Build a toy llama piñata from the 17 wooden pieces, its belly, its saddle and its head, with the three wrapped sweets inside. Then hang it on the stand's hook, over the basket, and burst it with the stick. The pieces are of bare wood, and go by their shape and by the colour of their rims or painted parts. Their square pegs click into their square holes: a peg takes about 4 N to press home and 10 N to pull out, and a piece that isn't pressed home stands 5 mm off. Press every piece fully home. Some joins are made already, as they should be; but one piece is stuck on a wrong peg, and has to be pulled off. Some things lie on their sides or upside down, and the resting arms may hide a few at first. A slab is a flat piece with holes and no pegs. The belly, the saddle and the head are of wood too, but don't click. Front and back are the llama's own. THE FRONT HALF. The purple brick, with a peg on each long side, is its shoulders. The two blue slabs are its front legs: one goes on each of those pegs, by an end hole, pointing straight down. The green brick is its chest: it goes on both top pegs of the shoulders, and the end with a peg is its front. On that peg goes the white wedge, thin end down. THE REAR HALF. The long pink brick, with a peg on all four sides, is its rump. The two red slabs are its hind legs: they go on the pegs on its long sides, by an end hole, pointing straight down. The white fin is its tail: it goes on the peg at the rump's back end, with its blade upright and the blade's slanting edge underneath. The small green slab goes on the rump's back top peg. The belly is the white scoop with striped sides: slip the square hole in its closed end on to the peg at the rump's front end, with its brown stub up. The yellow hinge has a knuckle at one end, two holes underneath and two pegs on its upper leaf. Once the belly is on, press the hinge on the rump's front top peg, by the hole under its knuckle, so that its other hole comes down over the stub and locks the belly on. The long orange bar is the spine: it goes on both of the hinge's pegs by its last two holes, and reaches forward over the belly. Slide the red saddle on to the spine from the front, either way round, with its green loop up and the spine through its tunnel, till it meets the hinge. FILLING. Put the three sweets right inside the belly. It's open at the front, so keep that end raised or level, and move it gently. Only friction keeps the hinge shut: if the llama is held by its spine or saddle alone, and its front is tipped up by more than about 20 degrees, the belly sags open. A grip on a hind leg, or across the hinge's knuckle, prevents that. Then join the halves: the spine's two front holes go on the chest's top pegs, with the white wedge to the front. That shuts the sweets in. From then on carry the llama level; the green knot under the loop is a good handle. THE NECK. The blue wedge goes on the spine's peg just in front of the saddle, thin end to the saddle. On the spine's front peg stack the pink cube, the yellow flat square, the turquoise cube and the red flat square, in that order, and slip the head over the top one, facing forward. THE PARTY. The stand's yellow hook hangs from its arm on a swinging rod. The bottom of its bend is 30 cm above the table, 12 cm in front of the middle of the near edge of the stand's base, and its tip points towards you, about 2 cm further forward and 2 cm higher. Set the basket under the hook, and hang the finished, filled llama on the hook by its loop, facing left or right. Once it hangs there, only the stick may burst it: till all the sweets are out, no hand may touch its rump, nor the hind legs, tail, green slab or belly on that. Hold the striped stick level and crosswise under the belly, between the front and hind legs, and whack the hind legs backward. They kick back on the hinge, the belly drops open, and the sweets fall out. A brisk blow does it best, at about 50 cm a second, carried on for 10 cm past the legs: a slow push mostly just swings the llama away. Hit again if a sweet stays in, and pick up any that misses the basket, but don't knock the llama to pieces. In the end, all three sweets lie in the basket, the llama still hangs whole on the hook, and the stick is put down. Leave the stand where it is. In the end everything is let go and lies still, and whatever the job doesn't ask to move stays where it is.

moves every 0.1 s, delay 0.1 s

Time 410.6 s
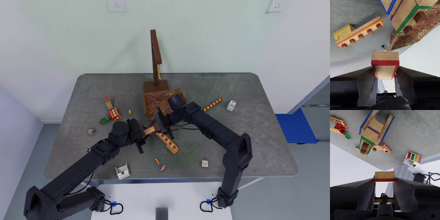C556 R483686343421559485540533415032 L476689344564555555460463584031

R500500499499499500513
hold
hold
hold
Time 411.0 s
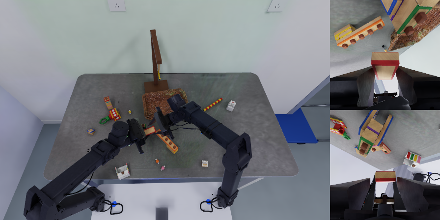C556 R483686342421559485541532414045 L477690344564555554460463584031

hold
R506495501 L490499504498496499490
R511491502 L480499508495491499490
R517487503 L469500509492487499490
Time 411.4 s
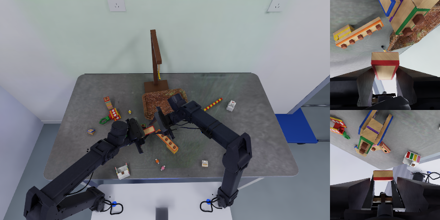C556 R484686343421559484541532415045 L475690344563555555458464584031

R520485501 L463500510491484499490
R514490499 L474499506493488499490
R506495498 L474499503493488498490
R501499498 L466499503491486498490
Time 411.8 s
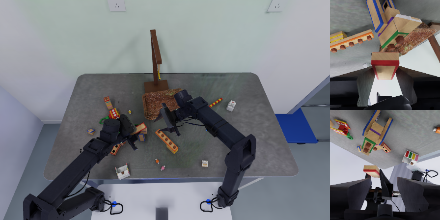C556 R490681344421559485540532414046 L463690347554559559445472579031

L474499502493489498490
L475500499493488497490
L468501499491486496490
L475501499493489498490
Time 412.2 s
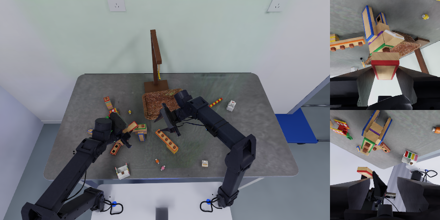C556 R490681344421559484541532414046 L452690348546563562431481570031

L477504496493489497490
L470505495492486496490
L465514495491483496490
L468522493491484495490
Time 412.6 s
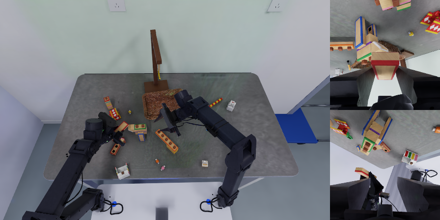C556 R490681344421559484541532414046 L441691347538567564419489558031

L479519494493488496490
L486522496496492497490
L489528496497493498490
L488531497498493498490
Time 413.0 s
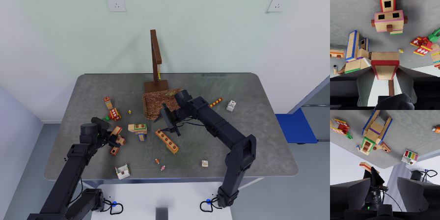C556 R490681344421559484541532414046 L433701344531571563411498546031

L491519499500495499490
L495515501501497499490
L497515501
L497515500500498500490
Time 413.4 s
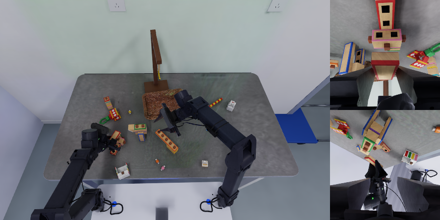C556 R490681344421559484541532414046 L430710343529571564409500542031

L498511500
L498509500
L497508500
L497507501500498500490
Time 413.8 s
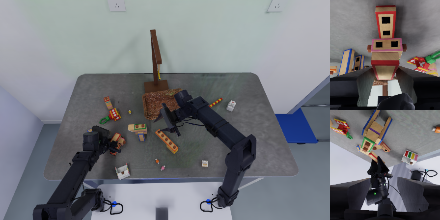C556 R490681344421559484541532414046 L430715342529572564409500541031

L498507500
L498507500
L498506500
L498503501
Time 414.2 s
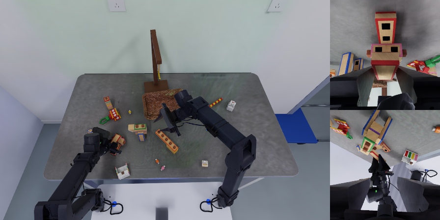C556 R490681344421559484541532414046 L429718342529572564409501540031

L498501501
L498500501
L498500500
L498500500
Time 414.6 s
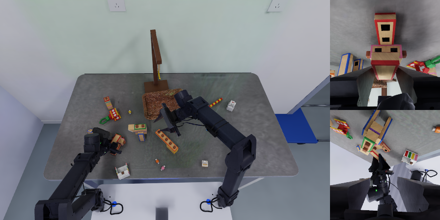C556 R490681344421559484541532414046 L429718342529571564408501540031

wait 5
L499503500500499499490
L499505501501498499490
L500503501
hold
L500501501
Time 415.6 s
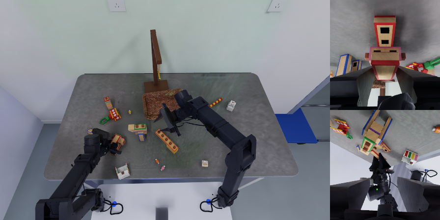C556 R490681344421559484541532414046 L429719342528571565408501539031

L500503501
L500503500
L501502500
L501502501
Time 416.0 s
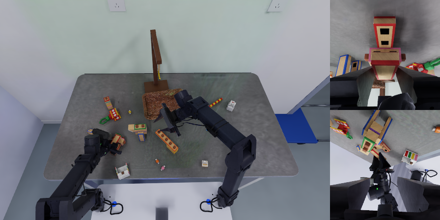C556 R490681344421559484541532414046 L429720342528571565408501539031

L500503501
L500503500
L500503500
L500502500
